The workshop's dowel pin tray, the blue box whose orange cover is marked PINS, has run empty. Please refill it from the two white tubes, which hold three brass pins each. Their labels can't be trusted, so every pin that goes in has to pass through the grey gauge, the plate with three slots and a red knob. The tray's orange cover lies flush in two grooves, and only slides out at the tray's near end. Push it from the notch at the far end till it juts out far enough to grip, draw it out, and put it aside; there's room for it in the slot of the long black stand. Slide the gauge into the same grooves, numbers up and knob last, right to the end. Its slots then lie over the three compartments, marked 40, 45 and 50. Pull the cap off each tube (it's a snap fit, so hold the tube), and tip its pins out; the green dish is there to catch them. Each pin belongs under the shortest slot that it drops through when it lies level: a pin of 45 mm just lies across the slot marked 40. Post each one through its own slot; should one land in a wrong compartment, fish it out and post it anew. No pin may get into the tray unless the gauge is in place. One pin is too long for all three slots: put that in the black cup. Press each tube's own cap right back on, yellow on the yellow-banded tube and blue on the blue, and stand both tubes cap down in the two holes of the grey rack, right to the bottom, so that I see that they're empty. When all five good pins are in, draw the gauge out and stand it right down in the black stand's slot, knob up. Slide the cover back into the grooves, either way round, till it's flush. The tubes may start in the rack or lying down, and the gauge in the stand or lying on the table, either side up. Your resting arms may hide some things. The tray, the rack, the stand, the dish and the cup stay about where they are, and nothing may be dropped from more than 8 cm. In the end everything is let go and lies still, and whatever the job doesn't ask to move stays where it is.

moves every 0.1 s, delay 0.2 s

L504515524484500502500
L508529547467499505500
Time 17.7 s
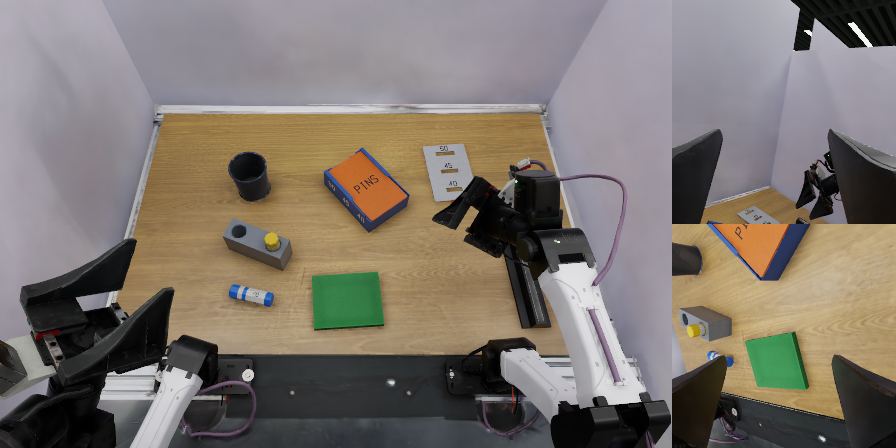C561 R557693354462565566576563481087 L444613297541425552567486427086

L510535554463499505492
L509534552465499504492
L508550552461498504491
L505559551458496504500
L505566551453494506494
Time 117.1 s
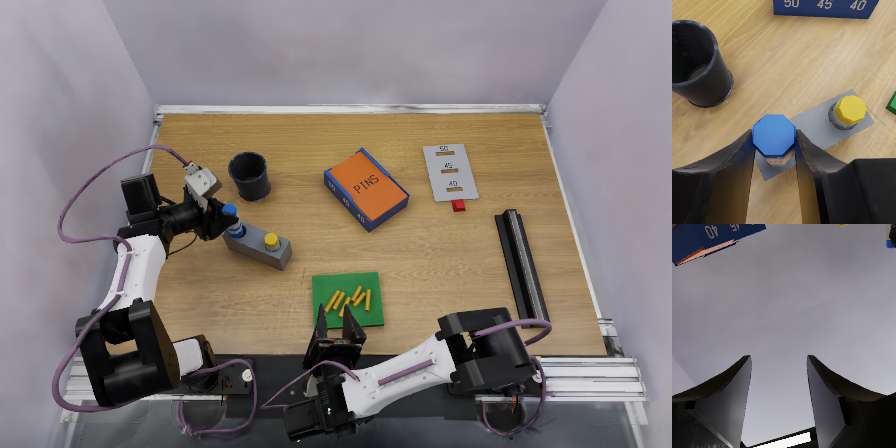C561 R496707315484533593407465497046 L441708371573536558562501422030

L501524494496499499490
L500526494496499499490
L499526494495498500490
L500523494496498500490
L500519494497499500490
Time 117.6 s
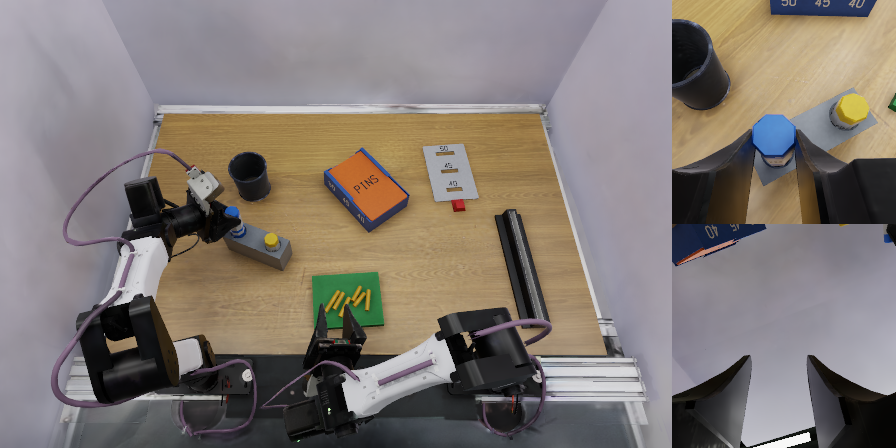C561 R496707316485533593407465497046 L441711371574536557561500421030

L500520494497499500490
L500521494496499499490
L500522494496499500490
L500522494497499500490
L500522493497499500490
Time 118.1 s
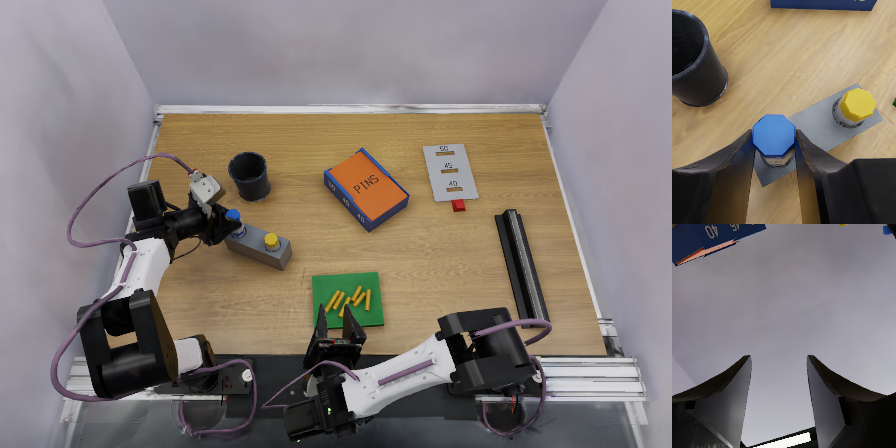C561 R496707316485533593407465497046 L441714371574536557561500421030

L501520493497499500490
L501519494497499500490
L501520494497499500490
L500521493497498500490
L500522494497498500490
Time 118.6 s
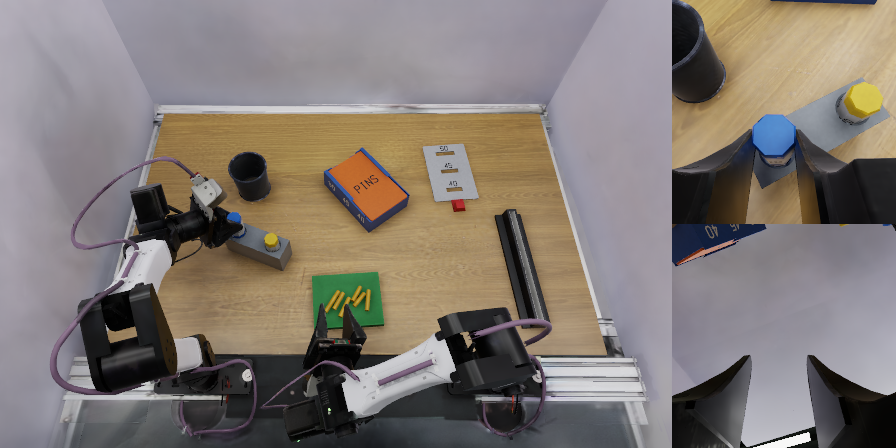C561 R496707316485533593407465497046 L441717371574536557562500421030

L500521494497498499490
L500519494497498499490
L500516494497498499490
L501513494497499500490
L501512494497499499490
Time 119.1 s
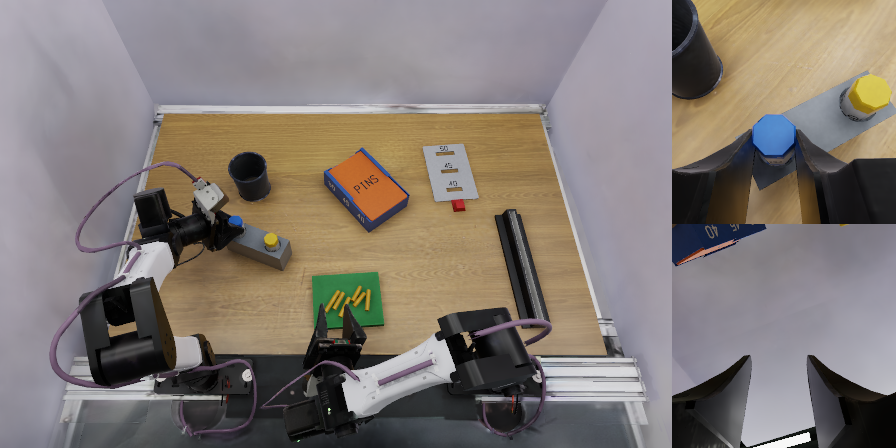C561 R496707316485533593407465497046 L441720371573536557562500421030

L500512494497499499490
L500512494496498499490
L501511494496499499490
L501509494496499499490
L501507495496499499490
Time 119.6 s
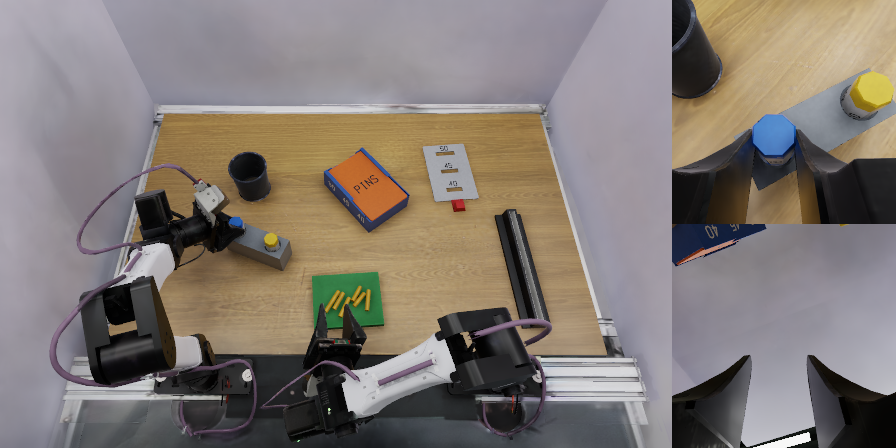C561 R496707316485533593407465497046 L441722371573536558562501421030

L501507495496499499490
L501506495496499499490
L501506495496499499490
L501505495496499499490
L500505495496499499490
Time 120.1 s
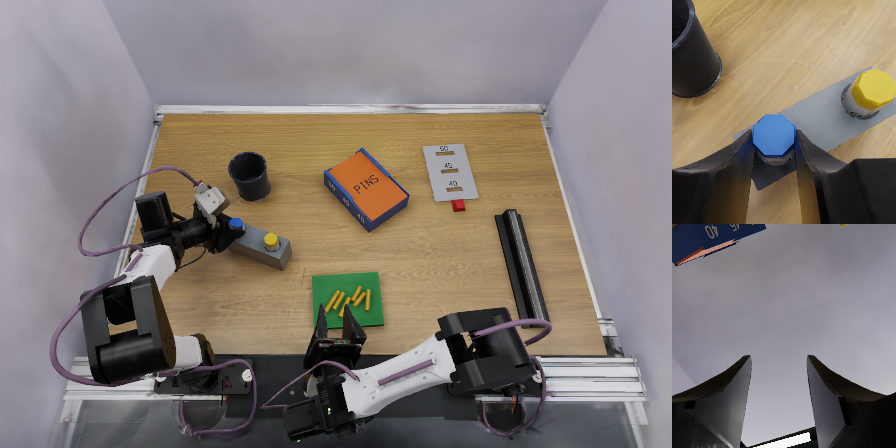C561 R496707316485533593407465497046 L441722371573536558562501421030

L500500500500500500490
L500500500
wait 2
R507498519493511512500 L500501499499500500515
R513496538485522523500 L500501499499500500515
R521501557480532534500 L500500499500500500514
R522504562478537543500 L500492505504501500500
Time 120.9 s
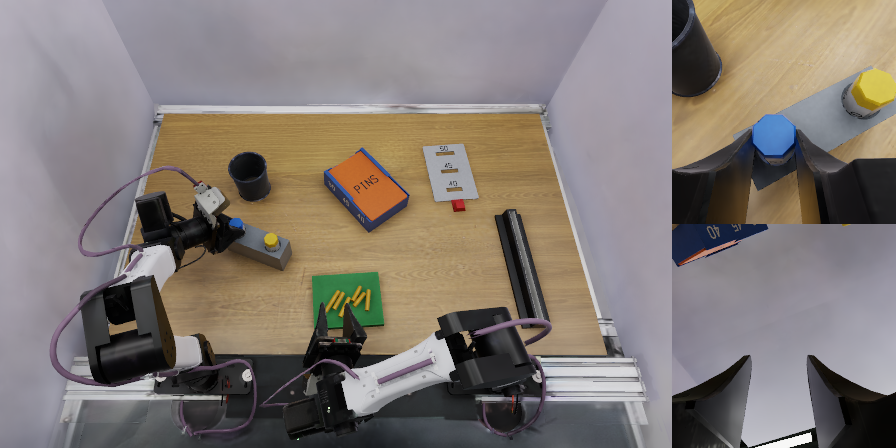C561 R498708320490536593408462505046 L441724369573538557563497422042

R524506557480536547500 L494477494503502500500
R521508552482535548500 L488463482501503499500
R520510548484534547500 L485460487503502500500
R521512548486535546500 L489460499508503501500
R522513546488535546500 L498468507511505501500
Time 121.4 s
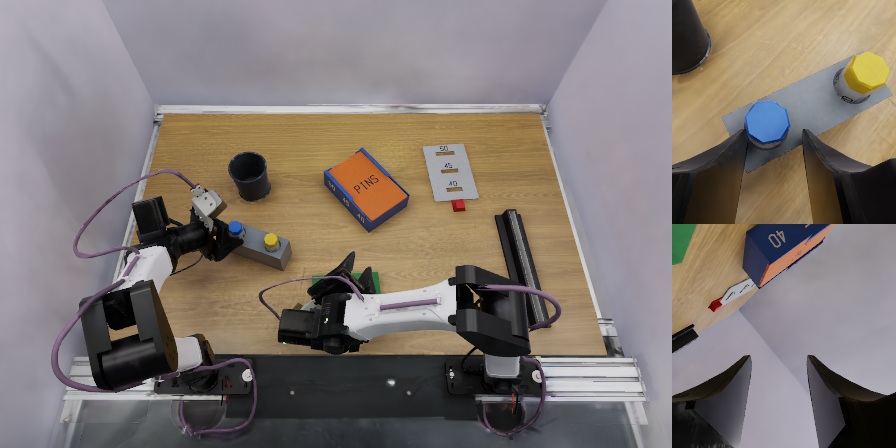C561 R511713346515556582445436554046 L437722365571542557566492425043

R522512546491535547500 L499473511512505501500
R523510544493535548500 L498472514514505501500
R524509544495535548500 L498471515515505502500
R527509542496535547500 L497471516516505502500
R529511541497535546500 L497471517516504502500
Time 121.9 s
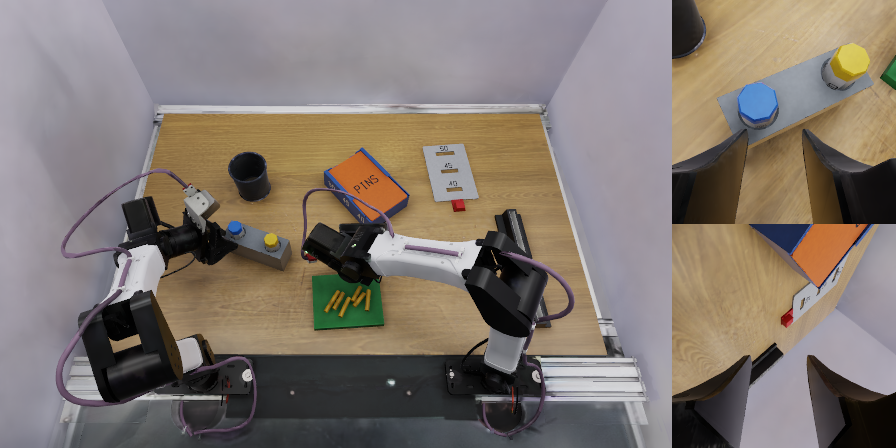C561 R528720366523573565508433573046 L438721363571543555565488425043

R531510539499534546500 L497473515514504502500
R531508538501534546500 L499480511511503501500
R533504537504533547500 L500488506507502501500
R533501538506533547500 L500495503504501501500
R535499535508532547500
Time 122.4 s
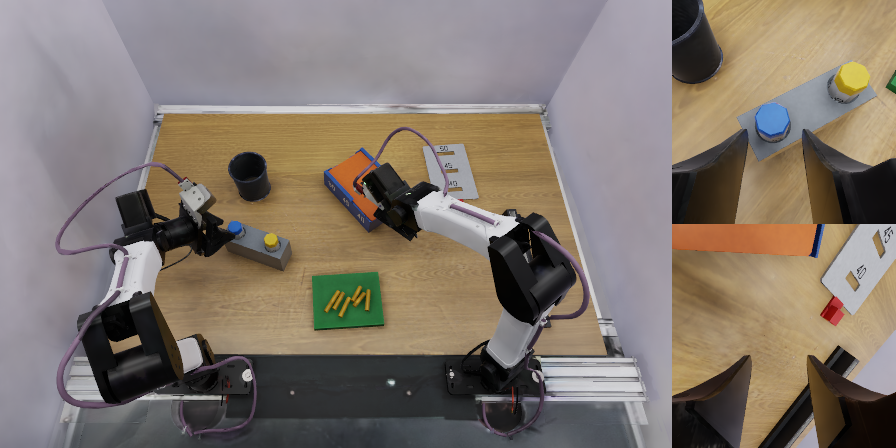C561 R550728380517585550568453556046 L437714367573537557562498422043

R535497535510531547500
R534496531511528543500 L499502499
R532494530513525539500 L500502499
R517493524512516527500 L500502499
R505494519510508515500 L500502499
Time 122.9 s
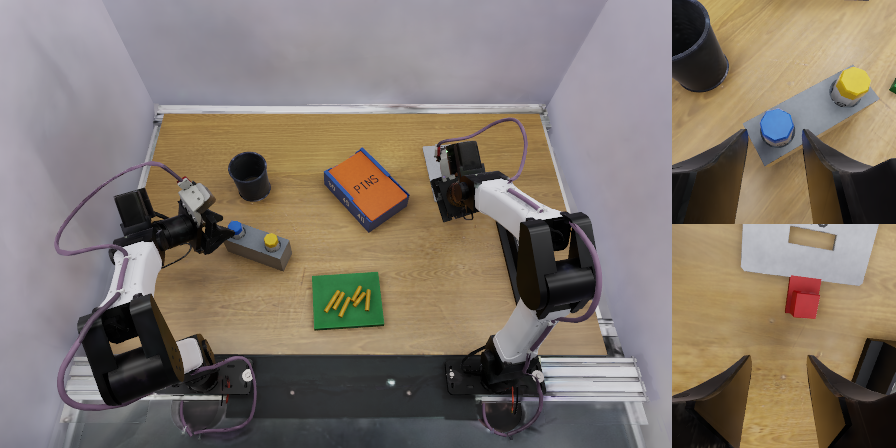C561 R576735388502587549598490514046 L437713367574536558561501421043

R491491516508500509500 L500502499
R487490514507498506500 L500502499
R489491513507498505500 L500502499
R490491512507499505500 L500502499
R490491512506499504500 L500502499
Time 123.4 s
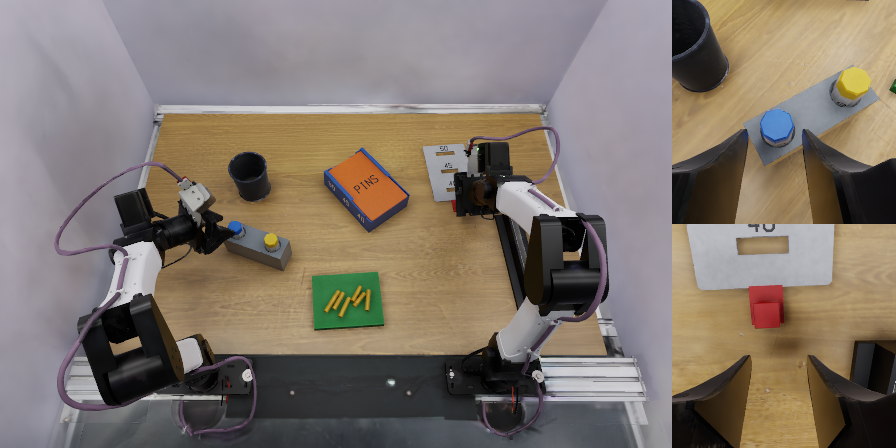C561 R579736389498586551600499506046 L437713367574536558561501421043

R490491511506499504500 L500502499
R491492510505499504500 L500502499
R493492509505499503500 L500502499
R495494506503499502500 L500502499
R496495504 L500502499
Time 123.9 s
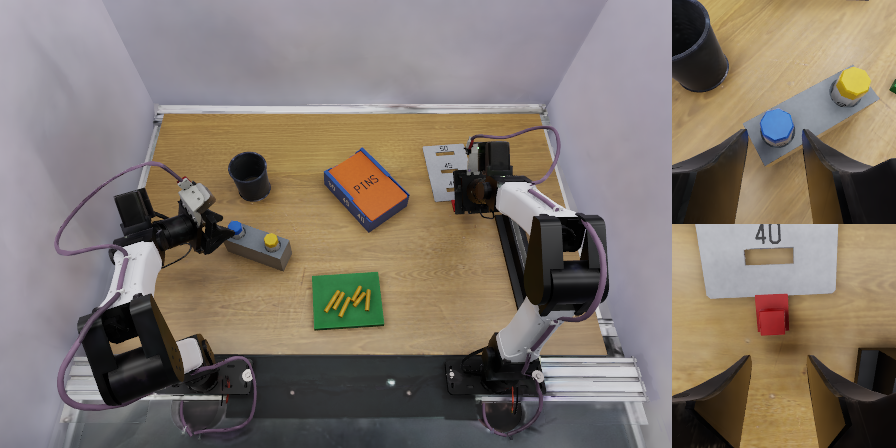C561 R578735391495584555600502506046 L437713367574536558562501421043

R498496502
R499496501
R500497501
R500497501
R500497501
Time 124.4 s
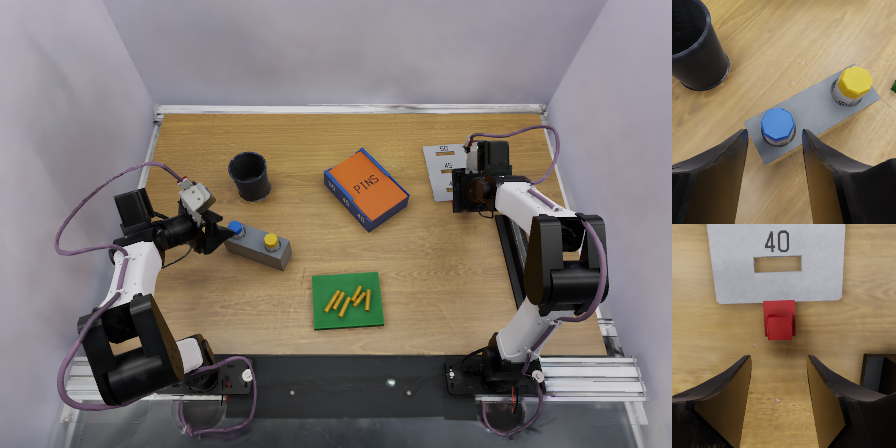C561 R577734392494583556600503507046 L437714367573536558562500421043

R501497501
R501497501
R501497501
R501497501
R501498500
hold
R501500498
R501500498
hold
R501501498
R501502498
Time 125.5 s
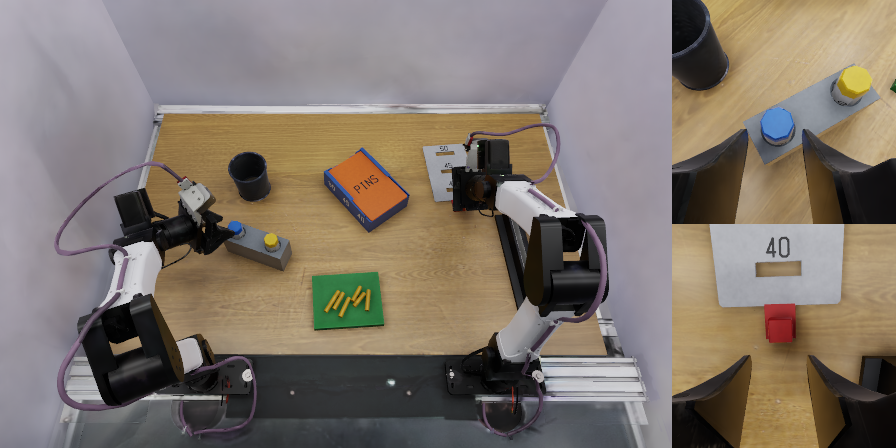C561 R577733393494582556600503507046 L437714367573536558562500421043

R501502499
R500516510501499499500
R499530521502498499500
R499532520501498500500
R499530514498499500500
R499516509
R499504510
R500504509
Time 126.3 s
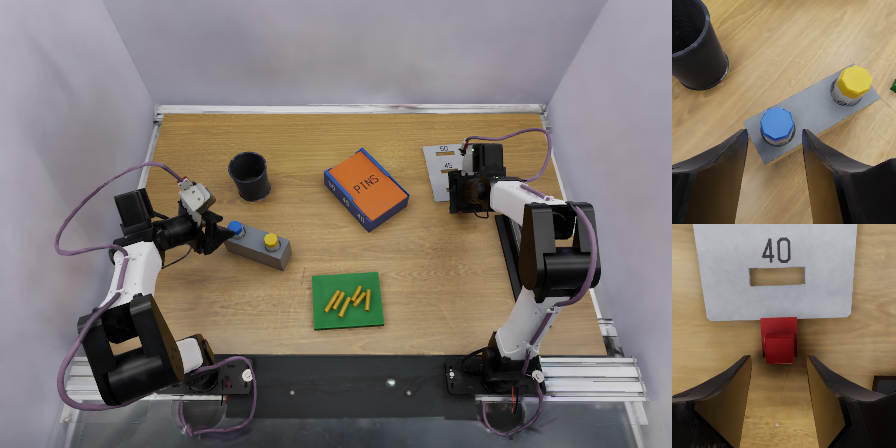C561 R577741395494584554600503507046 L437714367573536558562500421043

R500506506
R500507505
R500507505
R500507504
R500505503
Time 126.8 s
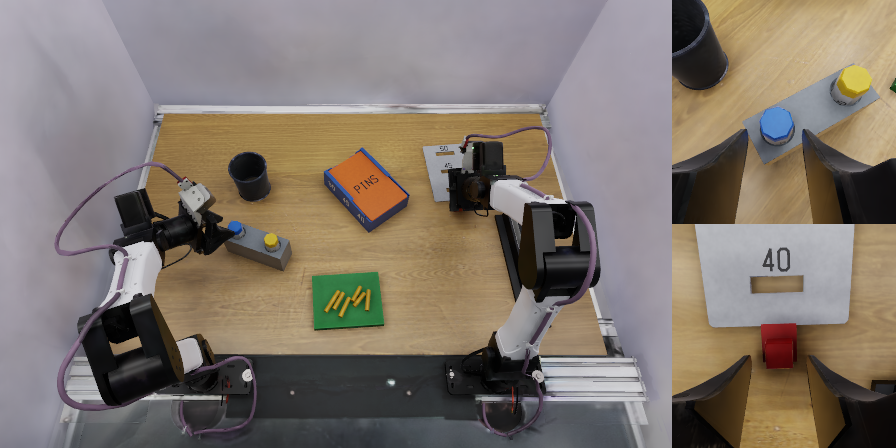C561 R577740397494583556600503507046 L437714367573536558562500421043

R500502502501499500460
R500499502501499500460
R500499501501499500467
R500500500500500500479
R500500500500500500479
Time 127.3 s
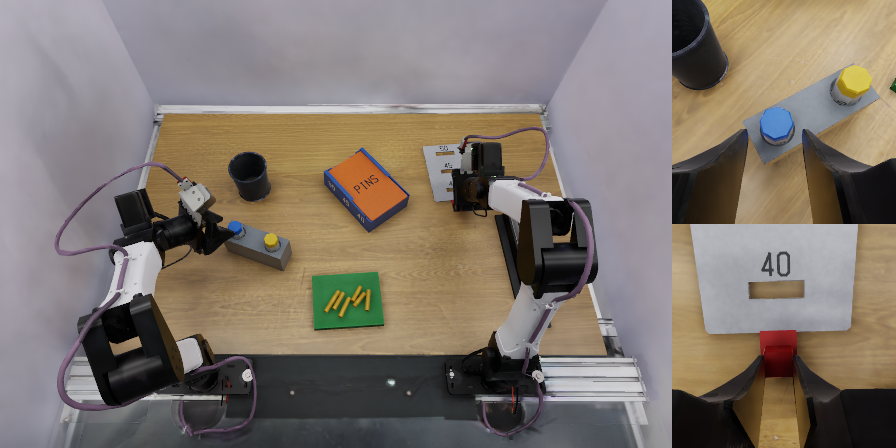C561 R577742397494583556600502507022 L437714367573536558562500421043

R500500500500500500479
R501481496499500500490
R502463493497500500490
R509458497499501499490
R516457501503503499490
R535476500505508499490
R552496497503513499490
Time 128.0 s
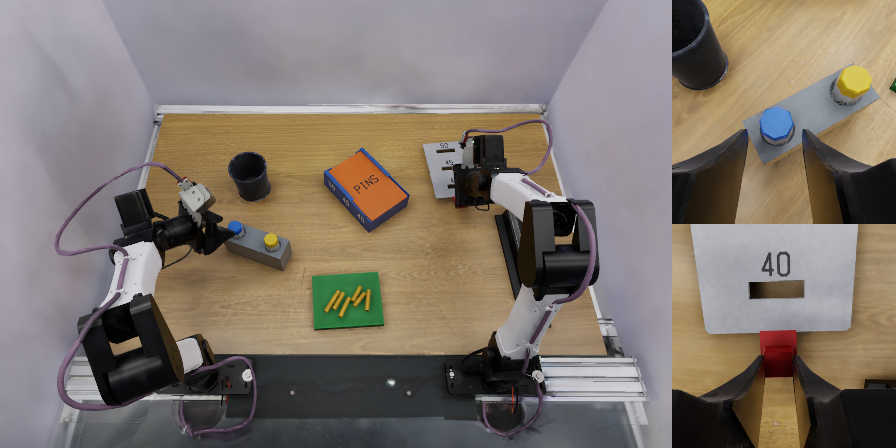C561 R577735398494583555600502508022 L437714367573536558562500421043

R549502494500514500490
R536501494499512501490
R516499495499506501490
R504499496499503501490
R502499496
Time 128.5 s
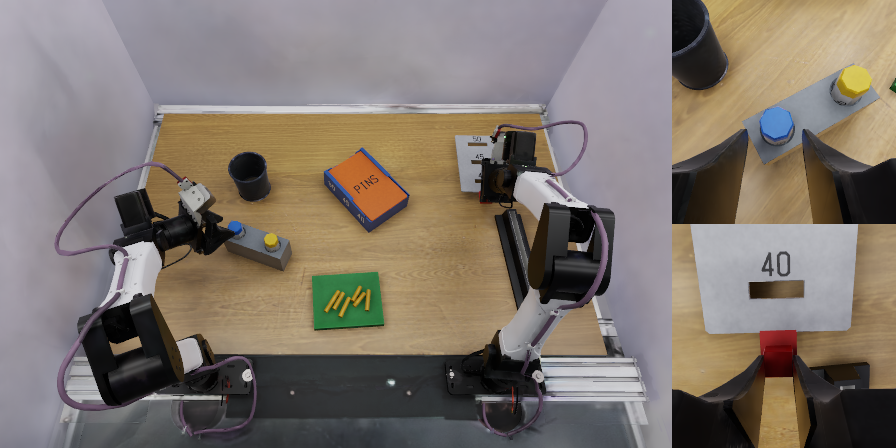C561 R592733398502582557600502495022 L437714367573536558562500421043

R502499496
R502499496
R502499496
R502498497
R502498497
R501498498
R501497500
R501497500
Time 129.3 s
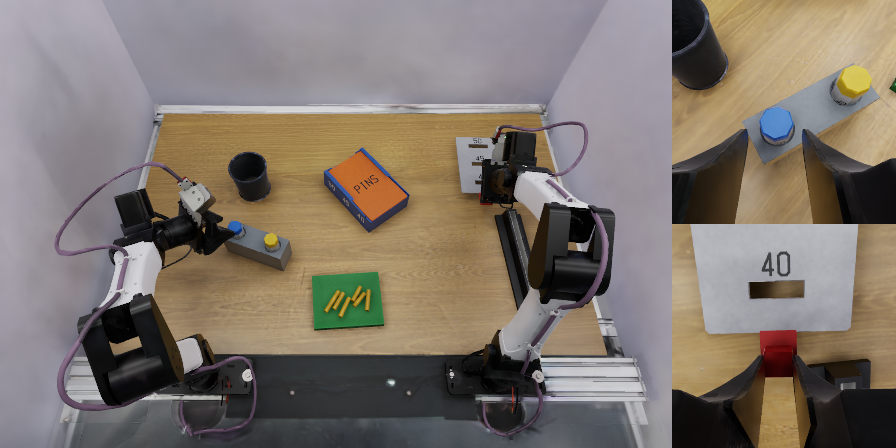C561 R592734397501583555600502494022 L437714367573536558562500421043

R501497501
R501497501
R501497501
R501497501
R501497501
R501497501
R500497501
R500498501
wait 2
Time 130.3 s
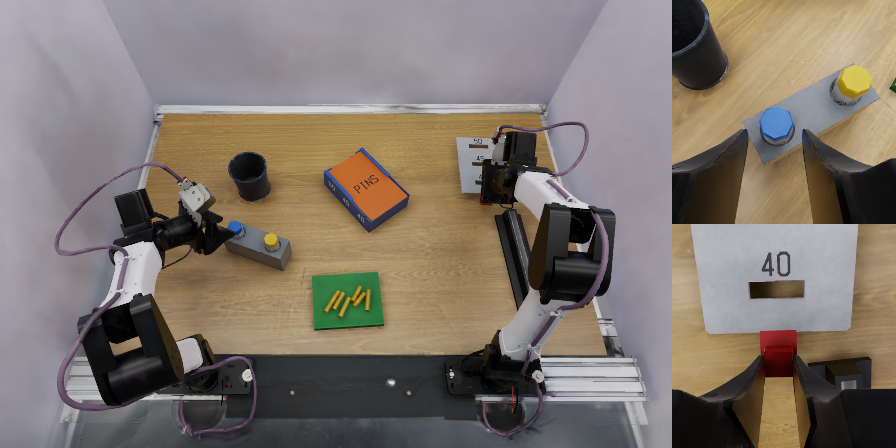C561 R592733397501583556600503494022 L437714367573536558562500421043

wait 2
L509495524493497503500
L518489547486495507500
L533490575484494510500
L539494592485490512500
L541504587487488512491
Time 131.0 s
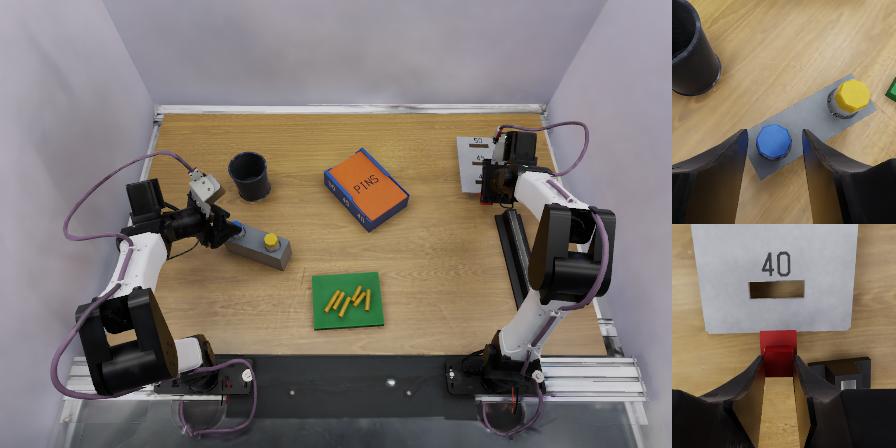C561 R592733397501583556600503494022 L444711376573544552560495420043

L542508581489487512491
L543504576493487511486
L546502572495488511492
L550505566495489510487
L553509562495489511492
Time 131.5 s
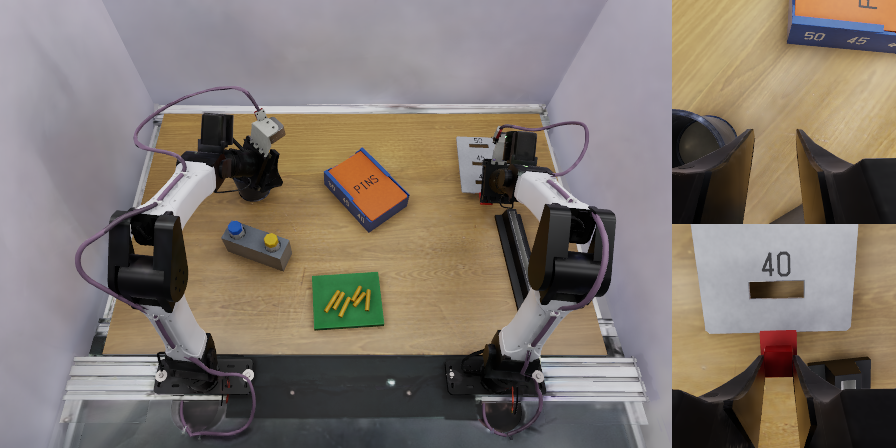C561 R592733397501583556600503494022 L467714405564560548564492424028

L554515556495489511485
L555518551496489511490
L550523541498490509482
L544525535501491507488
L523529524502494504495
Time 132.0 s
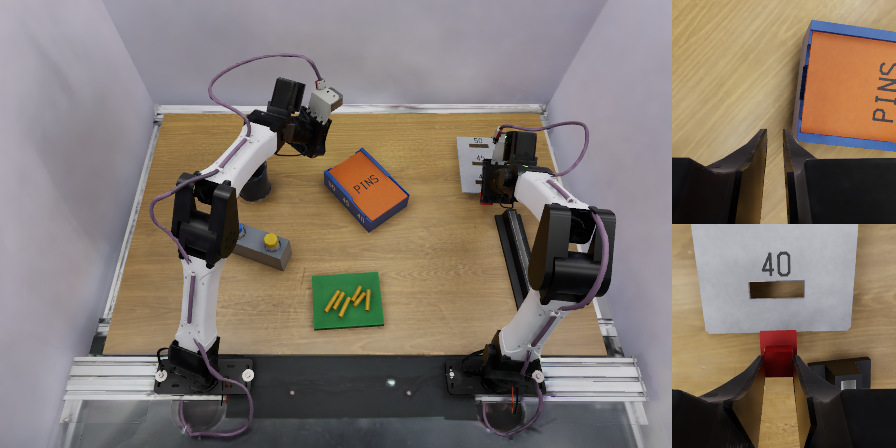C561 R592733397501583556600503494022 L494718426555568549569496427005

L508528519505496502500
L497525512505497501500
L494522513506497500500
L494510513505497500500
L495496515506497499500
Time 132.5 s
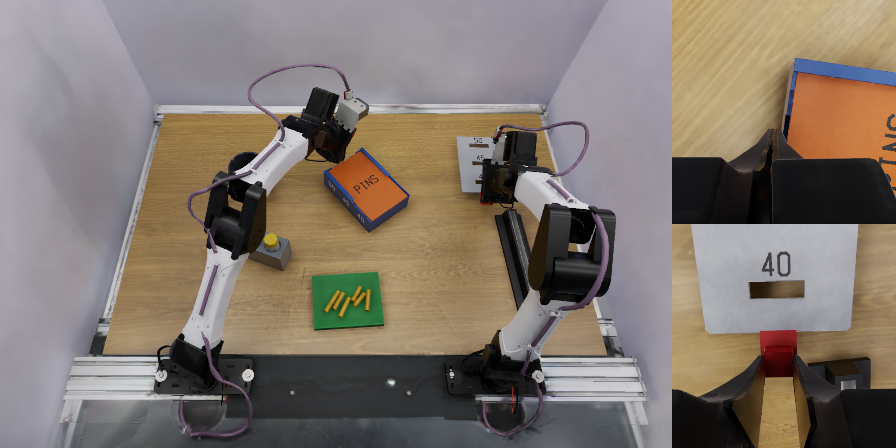C561 R592733397501583556600503494022 L502733426551572546570497428000

L496493513506498499500
L496493513505498499500
L496493513505498499500
L495493512505498499500
L496493512505498499500
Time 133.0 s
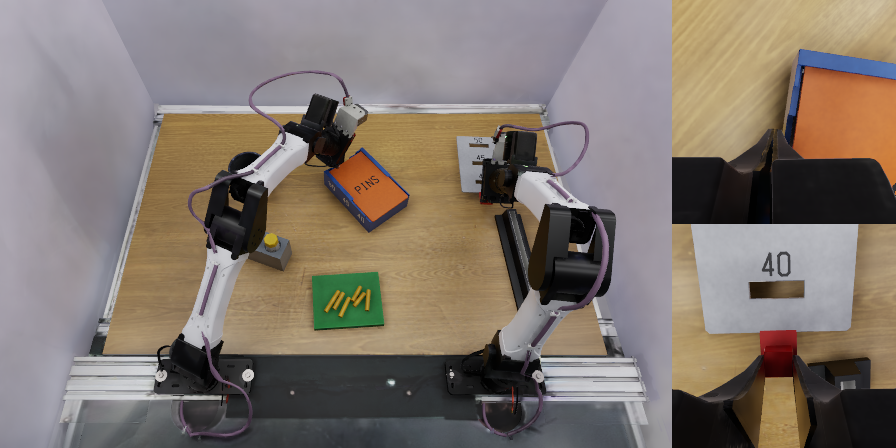C561 R592733397501583556600503494022 L502734427551572547570497429000

L495493512505498499500
L496493511504498500500
L496495508503498500500
L498496505
L500496504
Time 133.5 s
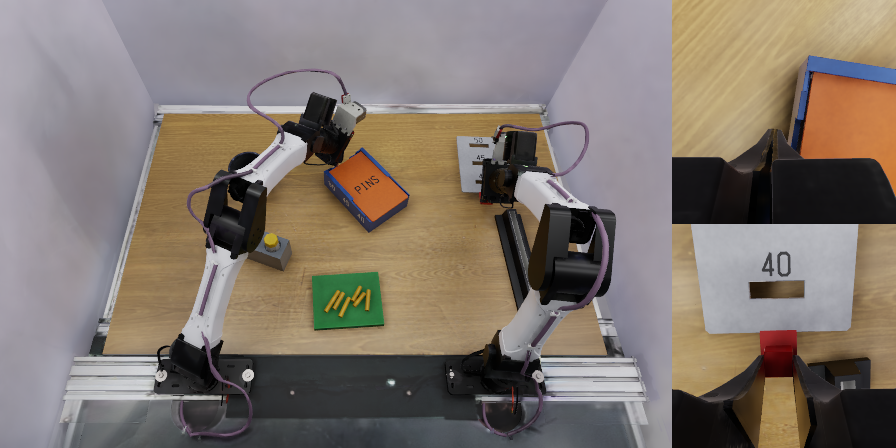C561 R592733397501583556600503494022 L501734429551570550571498429000

L501497502
L501497501
L501498501
L501497501
L501498501
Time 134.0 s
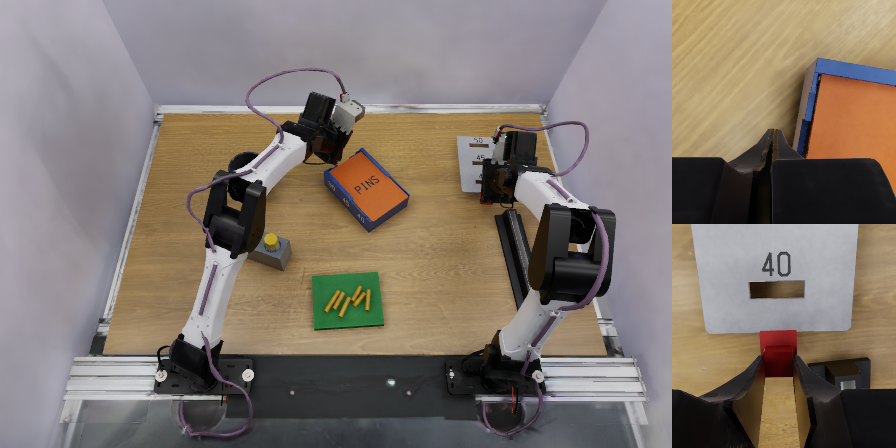C561 R592733397501583556600503494022 L500733429550570551571500430000

L501498501
L501498501
L501498501
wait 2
L500503498
L500504498
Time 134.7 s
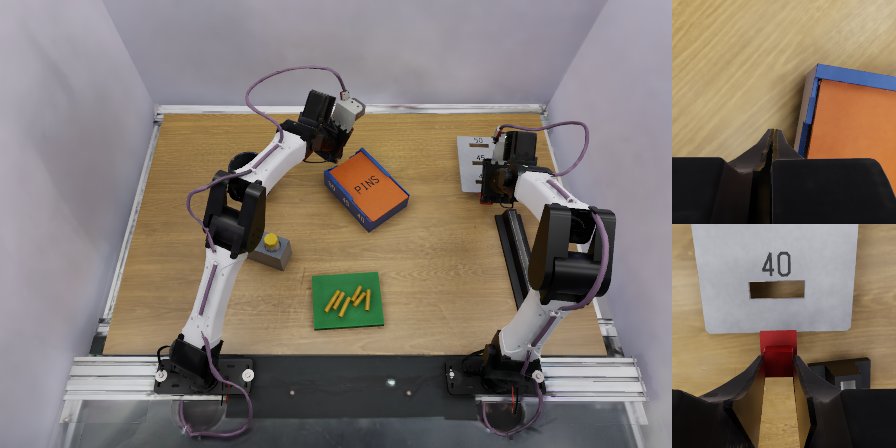C561 R592733397501583556600503494022 L501732430551569552571500430000

L500503498
L500503498
L500503498
L500504498
L500503498
L503501491
L507498484501499500500
L510499481
L510494483501499499500
L515482488503500498500
L516484487502501498500
L514487486
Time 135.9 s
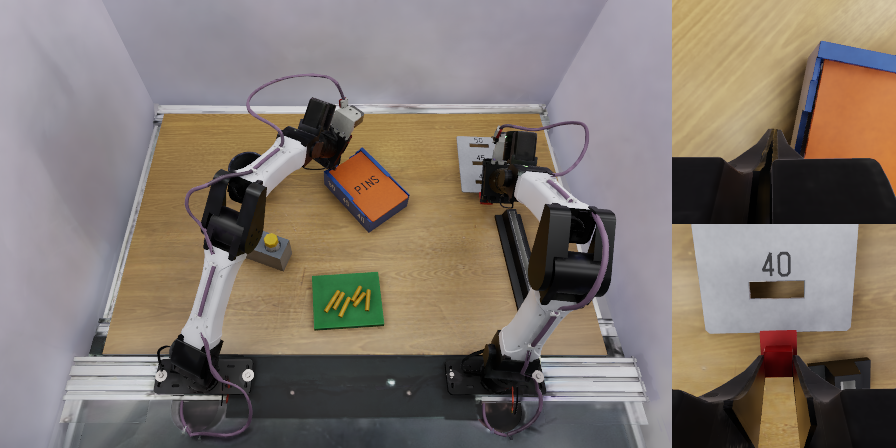C561 R592733397501583556600503494022 L500735427548571552573501432000

L514489486500503498500
L514488486500503497500
L514489486499503497500
L514489486499503497500
L514489486499503497500
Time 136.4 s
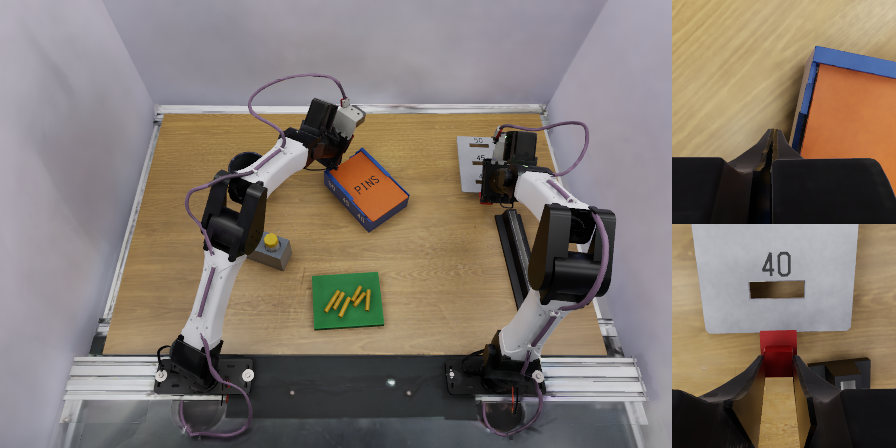C561 R592733397501583556600503494022 L500735427547570554574502433000

L514489486499503497500
L513489486499503497500
L512493488499503498500
L506497493
L497502500
L489503506
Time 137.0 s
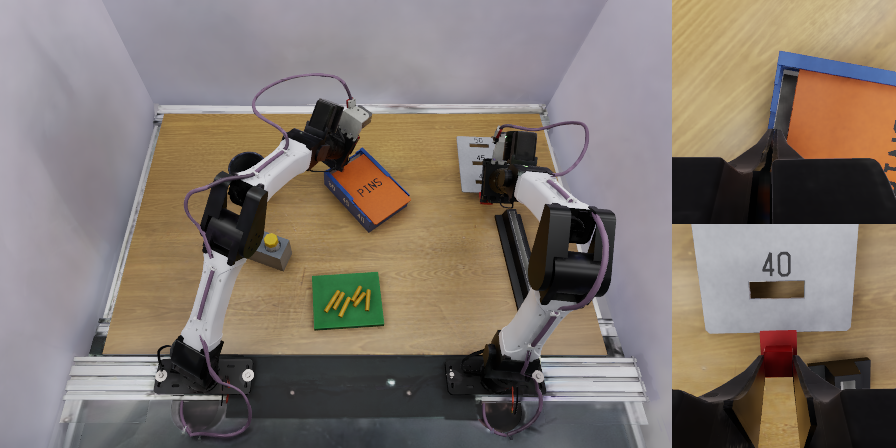C561 R592733397501583556600503494022 L506731422552569551571500429000

L488503507
L489502507
L490502507
L493501506
L496501504
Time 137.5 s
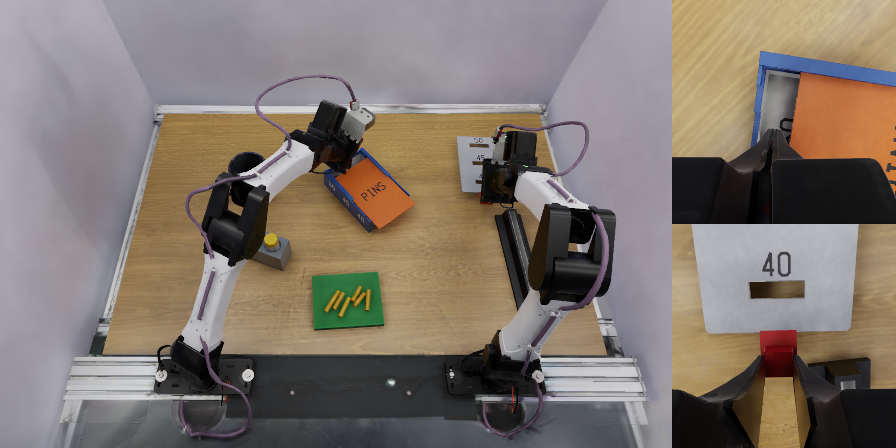C561 R592733397501583556600503494022 L505732422551569551571499430000

L499501502
hold
hold
hold
hold
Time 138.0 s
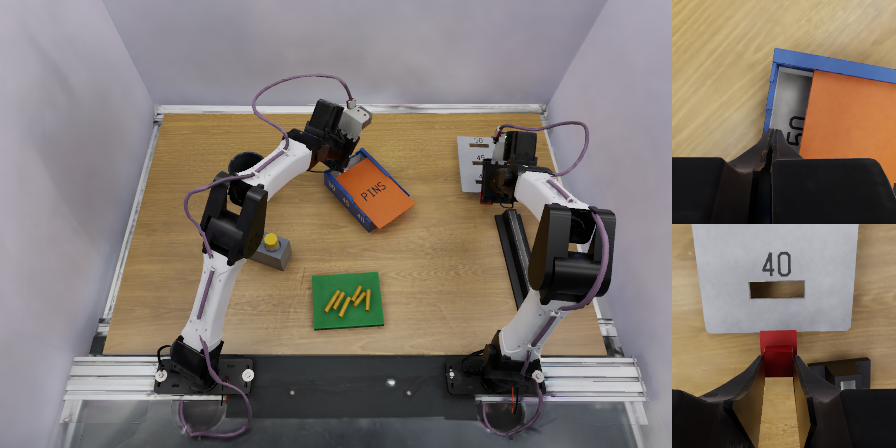C561 R592733397501583556600503494022 L504732423550569552572500431000

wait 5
L511500491
L521499481501500499500
L522499478
L524494477
L520485485502500497500
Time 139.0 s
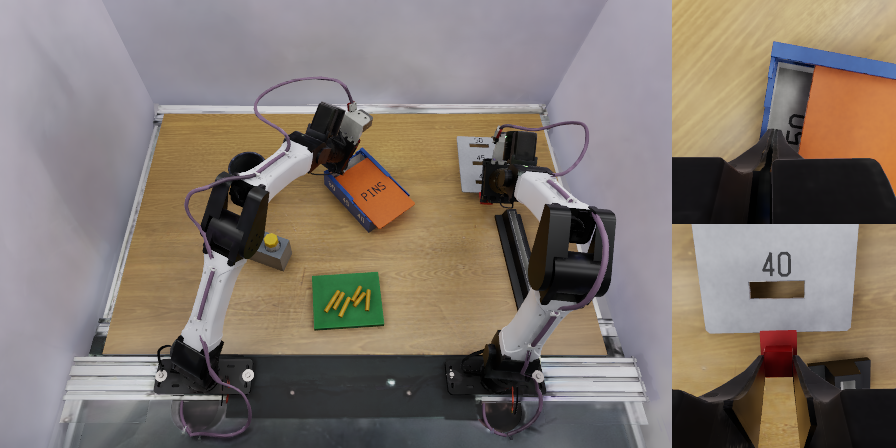C561 R592733397501583556600503494022 L505736420548571551572501431000

L513484491502499496500
L507486496501499496500
L504488497501498497500
L504488497500499497500
L504488497500499497500
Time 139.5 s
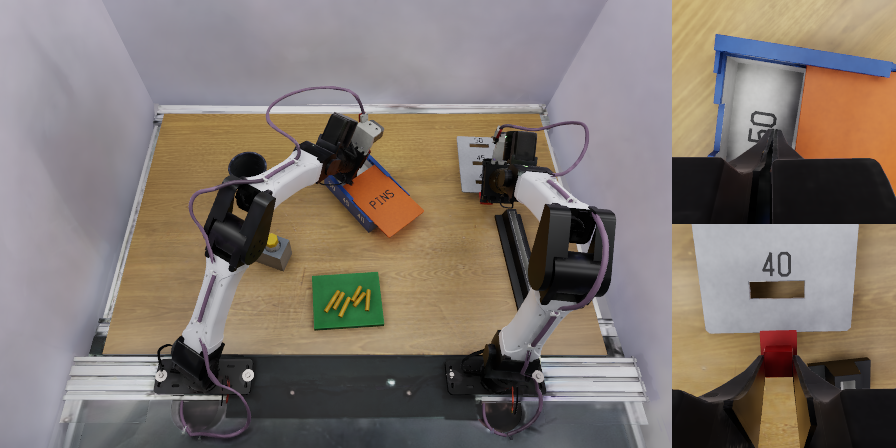C561 R592733397501583556600503494022 L510735416549571551571502429000

L504488497500499497500
L504488497500499497500
L504489497
L503491498
L502495498
hold
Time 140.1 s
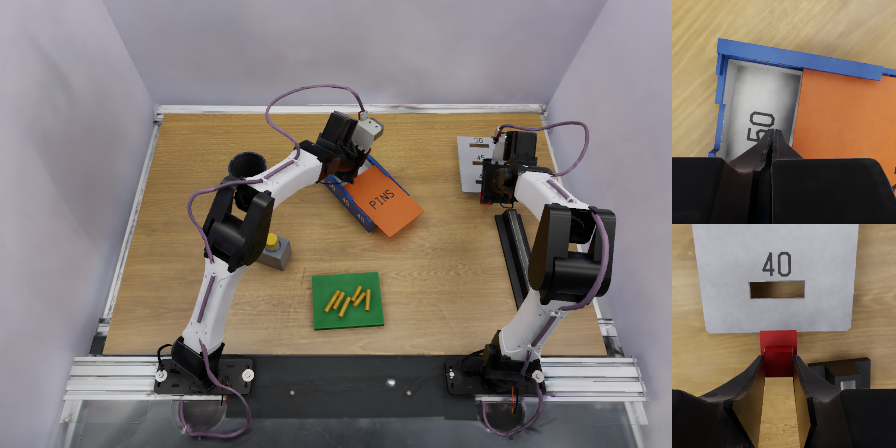C561 R592733397501583556600503494022 L511732416550569552572500430000

L499504499
L499504499
L500504499
L499504499
L499504499
L499504499
L499503499
L499503500
L499503500
L499502500
L500502500
L500502500
L500502500
L499502500
hold
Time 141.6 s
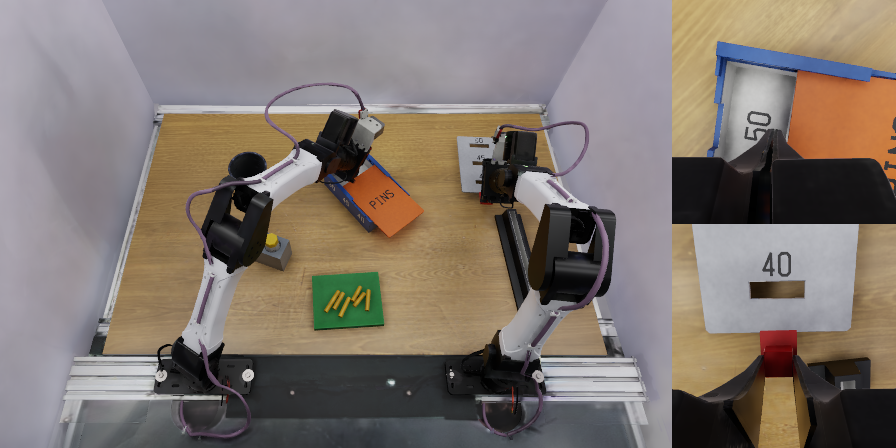C561 R592733397501583556600503494022 L511731415551569552572500430000

R500480496498500500490 L499478499502501504500
R499460491496500500490 L497453498504502507500
R500455496499500500490 L511433491519505514514
R501455503504500500490 L527415486535509518508
R501468502504500500490 L538416470547511523509
R500482499 L542423462554511526500
R500487499 L532437466556506527506
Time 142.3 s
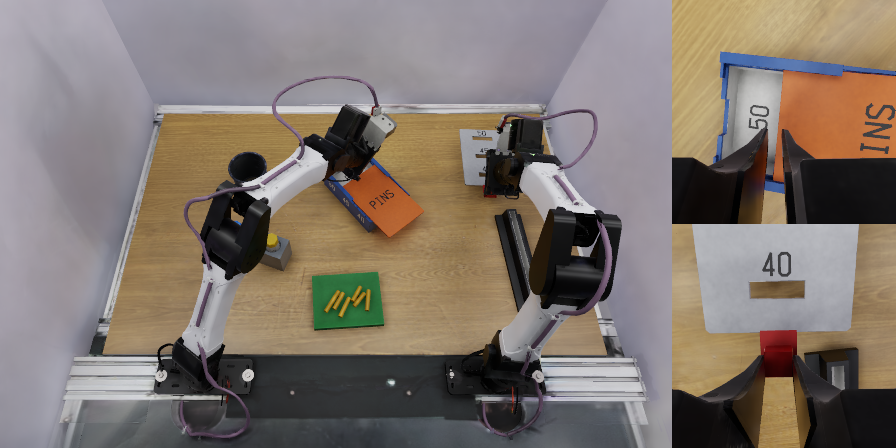C561 R592724397501583556600503494022 L517717407546567559563522425008

R500488499 L522446473557500526505
R500487501 L513454475555493526508
R500487502 L506454474554488524505
R501487502 L503462469551482524508
R500490501 L501476464547476525505
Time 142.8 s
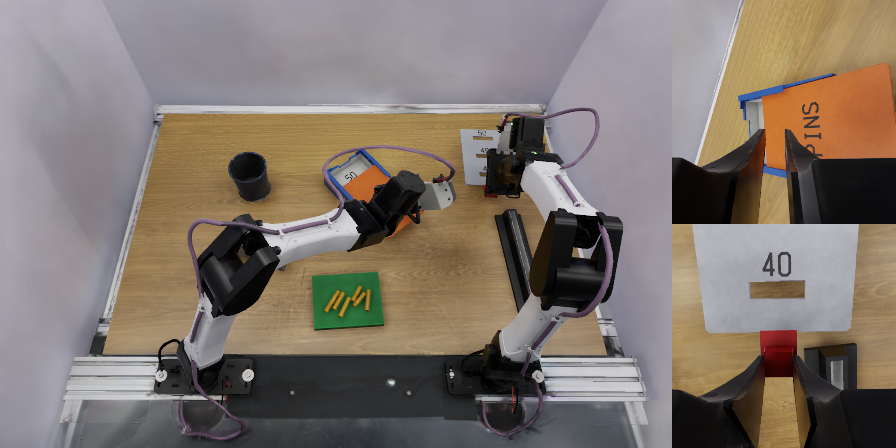C561 R592723396501584554600503494022 L532708386540539583532579448018

R500493500 L499517461537471527507
R500496500 L494556459527467529500
L490576471517471525500
L491574482511476517500
L496538496506486504500
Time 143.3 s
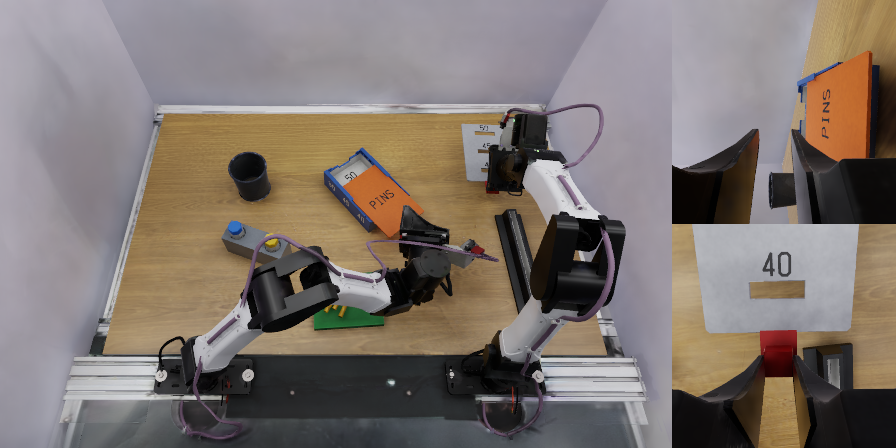C561 R592720397501583556600503494022 L538722369516507598501600493025

L501510504504493495500
L501492505503496492500
L501490505502497493500
L500493504501497495500
L499495504501497496500
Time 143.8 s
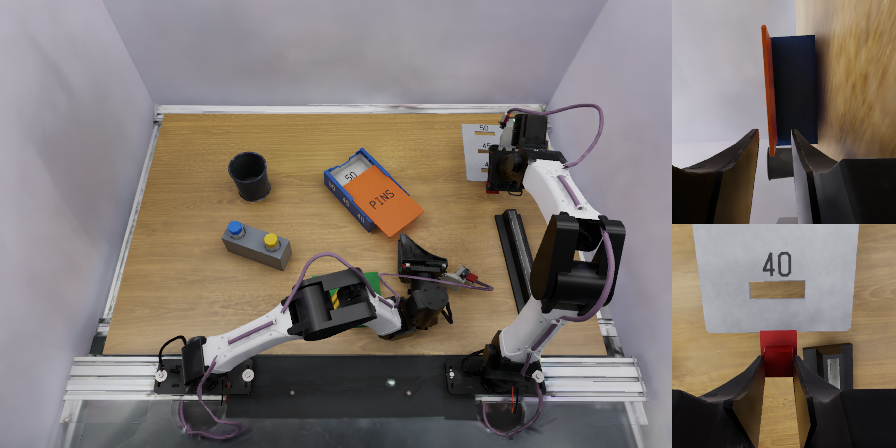C561 R592720397501583556600503494022 L538734367508503600495600497025

L499495504501497497500
L499495504501497497500
L499495504501497497500
L498497503501497498500
L497500502
L498502501
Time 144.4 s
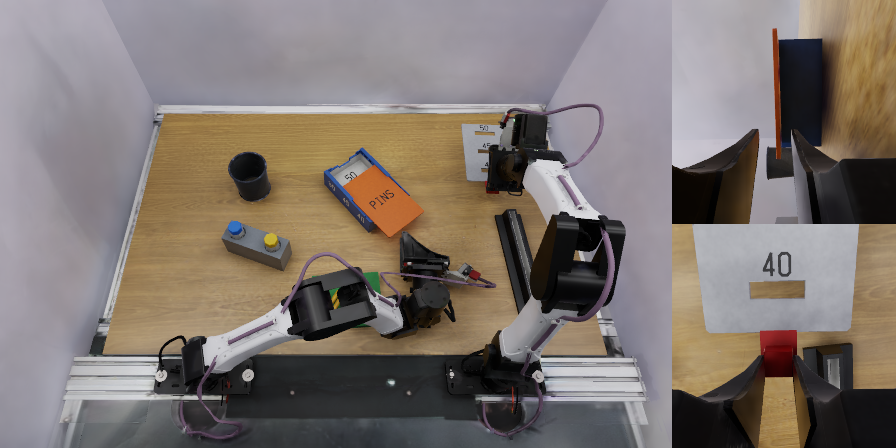C561 R592720397501583556600503494022 L539732368507502600498600498025

L499504500
L500504500
L500505500
L500504500
L500503500
